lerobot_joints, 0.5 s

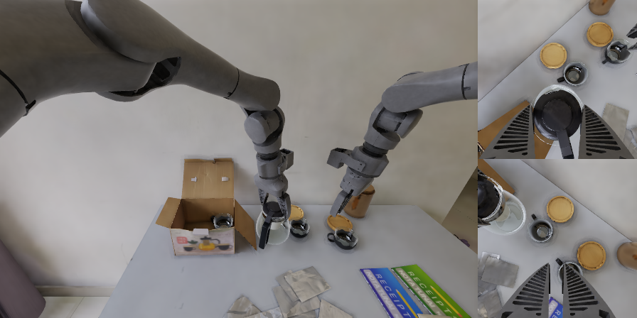R joints 58 -54 -139 -96 93 -60 17, 385 -304 151, 14 11 -98, 61 -79 -1, 23. L joints -47 -3 130 -69 -144 52 10, 400 -100 145, 18 -18 -97, -72 -70 0, 88. Base. Camera -117 25 600, 89 0 -45, 0 -100 0
{"right_j1.pos": 57.8, "right_j2.pos": -53.8, "right_j3.pos": -139.2, "right_j4.pos": -95.6, "right_j5.pos": 93.3, "right_j6.pos": -60.4, "right_j7.pos": 17.0, "right_grip.pos": 19, "left_j1.pos": -46.8, "left_j2.pos": -2.9, "left_j3.pos": 130.2, "left_j4.pos": -69.0, "left_j5.pos": -144.1, "left_j6.pos": 51.5, "left_j7.pos": 10.2, "left_grip.pos": 74, "forward.pos": 0.0, "left.pos": 0.0, "turn_left.pos": 0.0}

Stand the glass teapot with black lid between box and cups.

{"right_j1.pos": 57.8, "right_j2.pos": -53.8, "right_j3.pos": -139.2, "right_j4.pos": -95.6, "right_j5.pos": 93.3, "right_j6.pos": -60.4, "right_j7.pos": 17.0, "right_grip.pos": 20, "left_j1.pos": -44.9, "left_j2.pos": -3.2, "left_j3.pos": 130.7, "left_j4.pos": -69.2, "left_j5.pos": -143.3, "left_j6.pos": 49.6, "left_j7.pos": 10.5, "left_grip.pos": 58, "forward.pos": -0.1, "left.pos": 0.0, "turn_left.pos": 0.0}
